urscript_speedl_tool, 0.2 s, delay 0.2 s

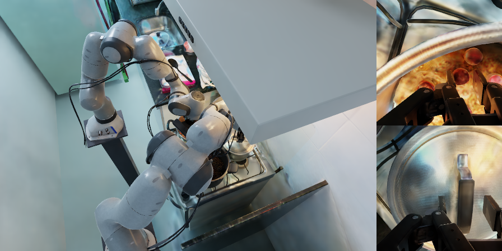R 257 1060 631, 0 100 0, 18 0 98, 45. L -8 1169 685, -13 98 -12, -65 0 76, 25. Camera 1223, -1 83 56, 100 1 0

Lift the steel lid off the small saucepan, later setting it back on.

speedl(in_tool([0.005, -0.002, -0.001, -0.01, 0.02, 0.00]), a=5) # right
rq_move(125) # right
speedl(in_tool([-0.003, -0.002, 0.011, 0.00, 0.00, 0.00]), a=5) # left
rq_move(181) # left
